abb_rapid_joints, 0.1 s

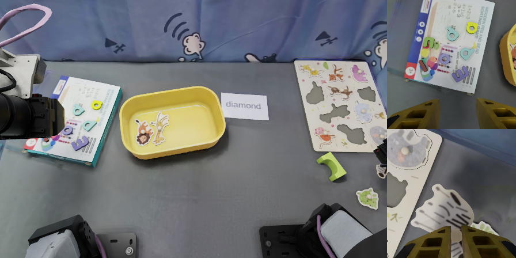R joints -50 63 37 -43 6 16, 138 -417 83, 16 -34 -93, -92 -39 -1, 8. L joints 17 58 57 -66 7 15, 216 275 187, 42 0 -91, 1 -100 1, 32. Camera -25 33 625, 44 -5 -90, -5 -100 3
T_ROB_R: MoveAbsJ [-49.8,63.0,36.8,-42.6,5.7,16.2], vmax, fine, tool0;
T_ROB_R: g_MoveTo 8.5;
T_ROB_L: MoveAbsJ [17.4,57.8,57.3,-65.8,7.2,15.2], vmax, fine, tool0;
T_ROB_L: g_MoveTo 32.3;

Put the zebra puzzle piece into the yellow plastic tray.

T_ROB_R: MoveAbsJ [-39.3,56.4,37.3,-52.8,6.1,17.9], vmax, fine, tool0;
T_ROB_R: g_MoveTo 0.0;
T_ROB_L: g_MoveTo 32.7;
